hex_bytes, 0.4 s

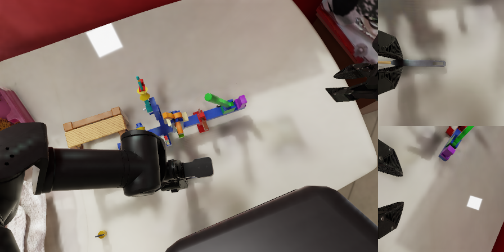R 386 701 292, -40 87 29, 59 0 81, 43. L -14 916 58, 25 97 2, 14 -1 -99, 11. Camera 942, 0 97 24, 100 0 0

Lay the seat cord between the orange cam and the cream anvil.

8008008008008008008988477FA6FE804807802FFF
